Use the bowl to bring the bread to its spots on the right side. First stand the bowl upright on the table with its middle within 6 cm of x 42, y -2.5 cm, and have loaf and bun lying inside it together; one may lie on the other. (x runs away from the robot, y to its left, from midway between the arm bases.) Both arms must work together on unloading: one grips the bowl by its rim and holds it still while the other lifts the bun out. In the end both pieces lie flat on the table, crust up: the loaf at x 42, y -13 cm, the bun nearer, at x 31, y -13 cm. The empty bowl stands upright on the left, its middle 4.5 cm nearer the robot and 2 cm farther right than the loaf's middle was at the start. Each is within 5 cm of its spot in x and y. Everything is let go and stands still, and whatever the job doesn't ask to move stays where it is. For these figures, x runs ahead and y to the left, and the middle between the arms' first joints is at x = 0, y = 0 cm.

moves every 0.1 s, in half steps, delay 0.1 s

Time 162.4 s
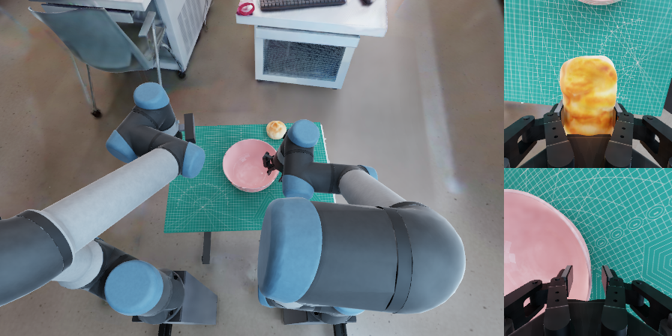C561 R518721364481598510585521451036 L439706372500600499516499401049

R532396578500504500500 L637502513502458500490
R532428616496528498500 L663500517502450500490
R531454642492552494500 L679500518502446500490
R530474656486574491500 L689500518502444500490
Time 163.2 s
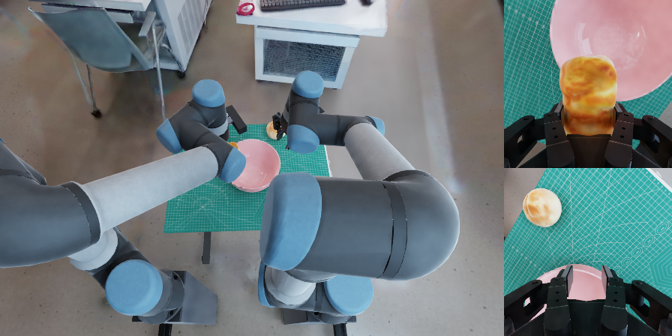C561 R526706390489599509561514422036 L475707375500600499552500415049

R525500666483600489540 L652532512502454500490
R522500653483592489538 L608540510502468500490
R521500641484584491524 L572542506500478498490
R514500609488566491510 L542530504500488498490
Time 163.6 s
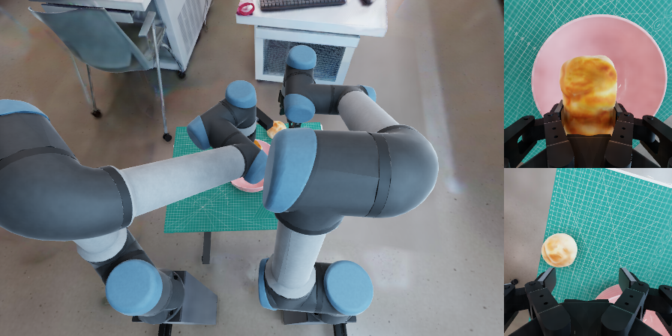C561 R529706410496600504525505403075 L493710376499600500568500426049

R512500583490550493510 L524518503500494498490
R505500552494532496500 L514508503
R502500532496518498500 L510502503
R501500518498510500500 L508500502
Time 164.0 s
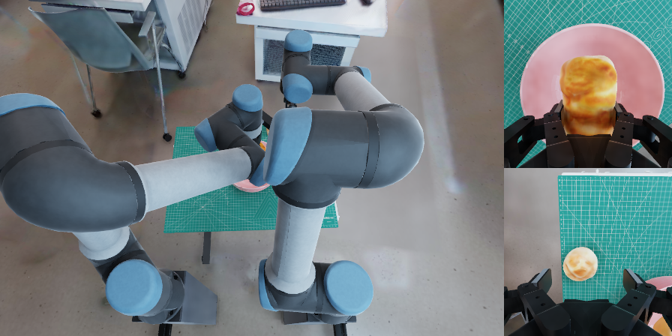C561 R530706421500600500503500400085 L496713377500600499571500429049

R499500510 L506498500
R500500506 L506498500
R500498504
hold
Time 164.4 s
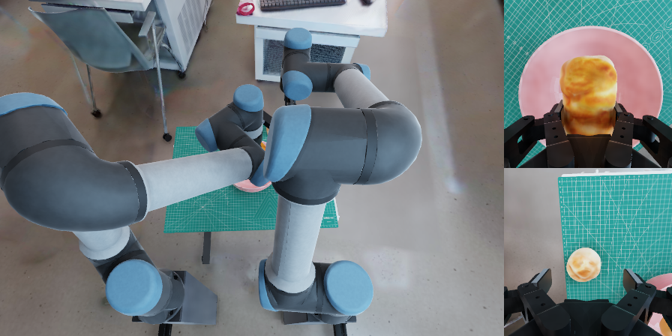C561 R530706422500600500500500400085 L497713377500600500571500429049

hold
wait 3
L498530496
L498558492
L498594492
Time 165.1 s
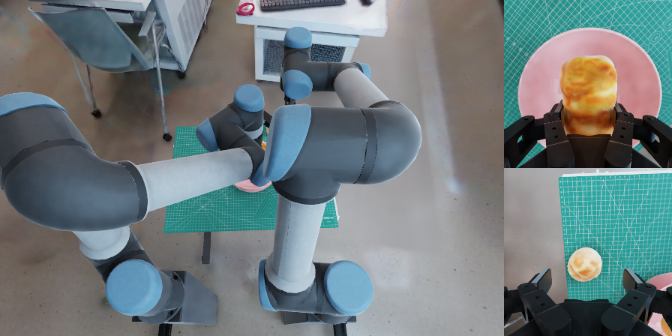C561 R530706422500600500499500400085 L498714377500600500571500429049

L496620492
L496616494
L496604496
L496580496
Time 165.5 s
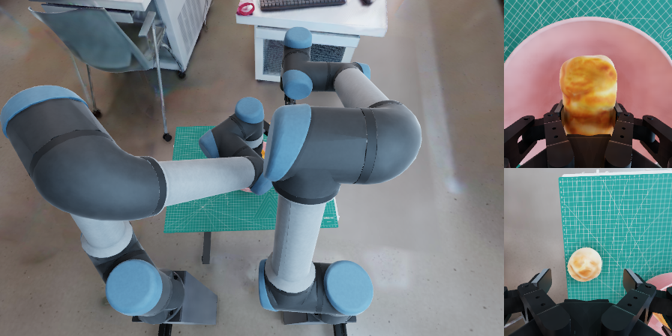C561 R530706422500600500499500400085 L498726376501600500571500429049

L496560496
L496542496500500502536
L496530496500500502536
L496520498500500502536
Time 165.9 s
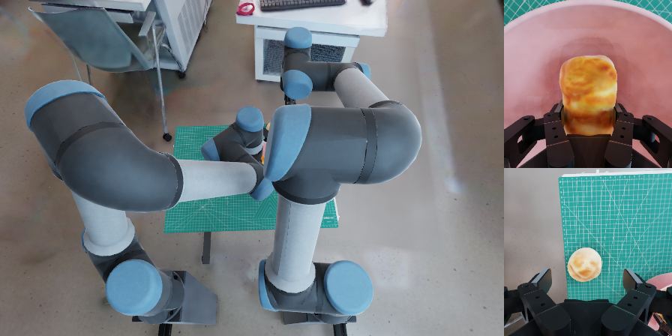C561 R530706422500600500499500400085 L498733376500600500571500429049

L496514498500500500536
L496508498500500500530
L496506498500500500516
L496506498
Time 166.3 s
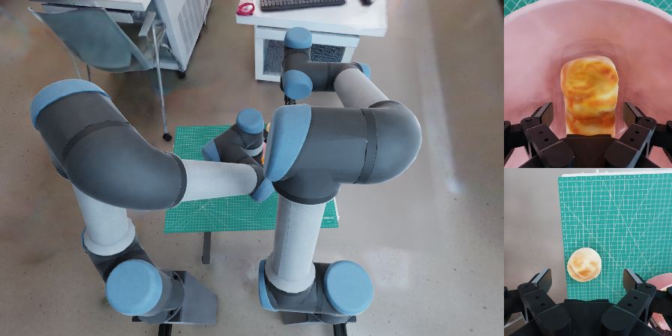C561 R530706422500600499499499400085 L498735376500600500571500429084

L496504498
L496504498
L496502498
hold
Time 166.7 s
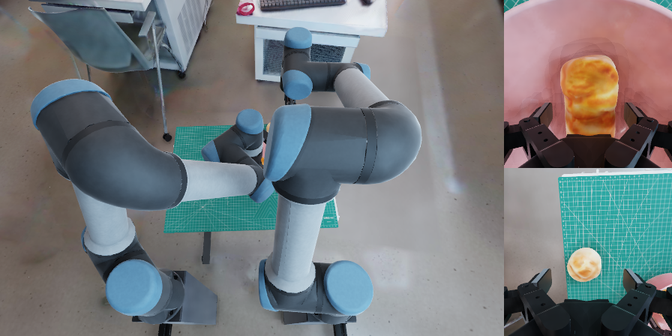C561 R530706422500600500499500400085 L498735376500600500571500429085

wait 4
R488520505 L500470502
R476540509 L500440502
R463562512 L502402502500484498460
R455578514 L502372502498468494460
R457574512 L492360500497442488460
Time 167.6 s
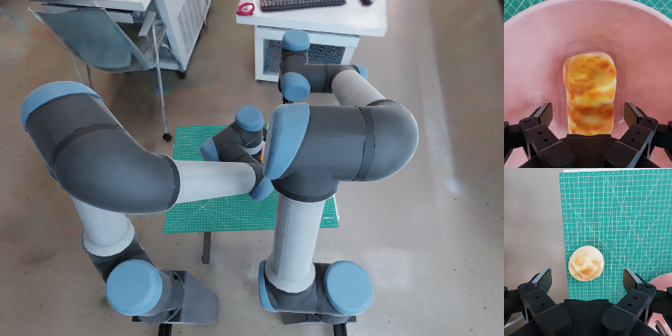C561 R528709423500600500499500400085 L497730375500600500572500430085

R463564510 L480358495497422482490
R476546507 L453382487495406480464
R484530503 L427406482495398478478
R490520499 L405440475493392476491
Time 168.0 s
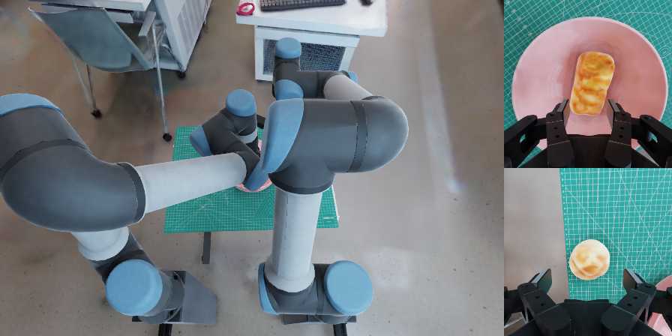C561 R524716425500600500499500400085 L495715375506600499588494453045

R494514500 L387466470493390476491
R496510498 L383490470493392476500
R496508498 L383506470495394478500
R498506498 L411518477497420482500
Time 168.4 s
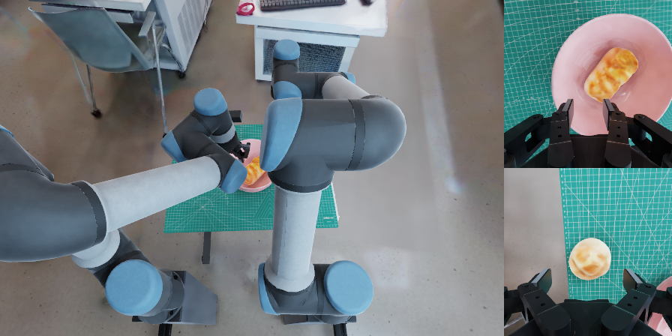C561 R524717425500600500499500400085 L482710372516599501599484497036

L439524483499446488500
L464520490498470492500
L482514495500484496500
L492506498500492498500
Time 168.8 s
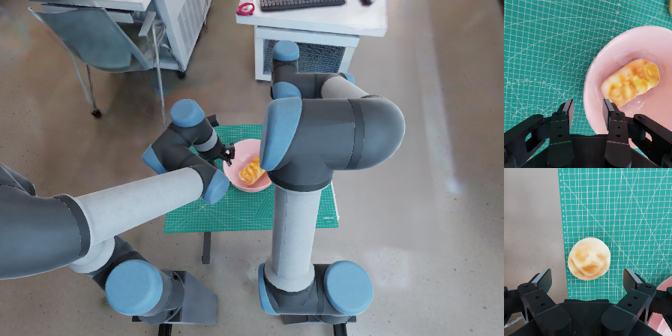C561 R523718425500600500499500400085 L473712369520598505595479523036

L496502498
hold
hold
hold
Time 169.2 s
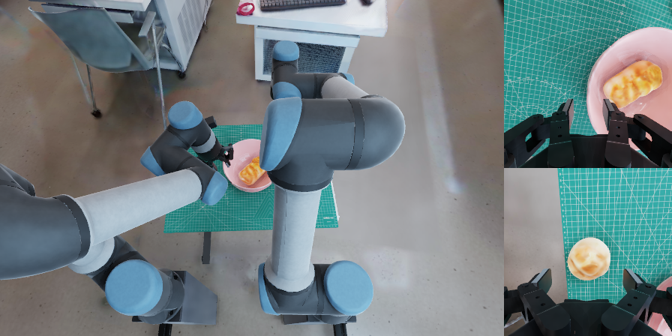C561 R523718425500600499499499400085 L473713369521598506594479525036

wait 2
R496526498
R492554494
R492586494
R494612494
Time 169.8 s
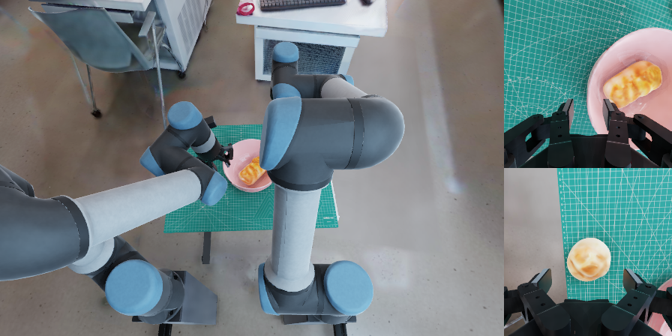C561 R523721424500600500499500400085 L472713369521598506594478526036

R496608496
R496598496
R498576498
R498558498
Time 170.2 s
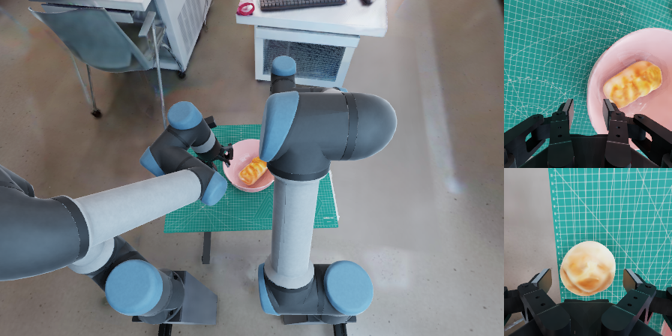C561 R523732424500600500499500400085 L472713369521598506594478526036

R498540498
R498528498
R498520498
R498514498
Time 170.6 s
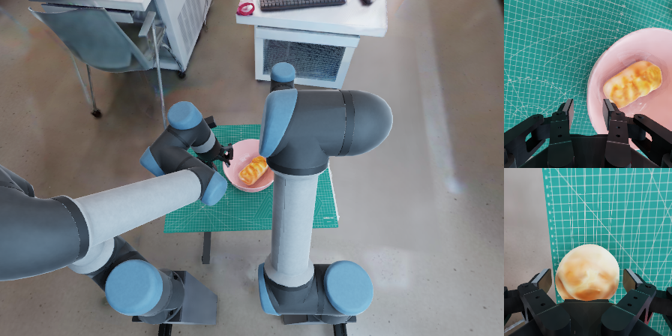C561 R523738424500600500499500400085 L472713369521598506594478525036

R498508500500500500460
R498506500500500500460
R498504500500500500460
R498502498
